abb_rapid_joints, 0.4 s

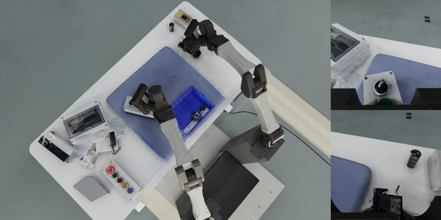R joints -14 148 130 -25 -24 -18, 633 -349 53, 74 24 -62, 27 -96 -4, 52. L joints -25 136 122 -29 -35 -25, 576 68 126, 79 26 -56, 28 -96 -5, 25. Camera 268 211 1292, 16 -17 -97, -73 -68 0
T_ROB_R: MoveAbsJ [-14.1,148.2,130.1,-25.3,-24.1,-18.2], vmax, fine, tool0;
T_ROB_R: g_MoveTo 51.7;
T_ROB_L: MoveAbsJ [-25.4,135.7,121.8,-28.9,-35.2,-24.6], vmax, fine, tool0;
T_ROB_L: g_MoveTo 25.3;

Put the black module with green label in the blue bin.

T_ROB_R: MoveAbsJ [-14.6,145.7,130.8,-25.1,-25.2,-18.7], vmax, fine, tool0;
T_ROB_R: g_MoveTo 10.7;
T_ROB_L: MoveAbsJ [-25.5,133.2,122.7,-28.0,-35.9,-24.5], vmax, fine, tool0;
T_ROB_L: g_MoveTo 0.0;
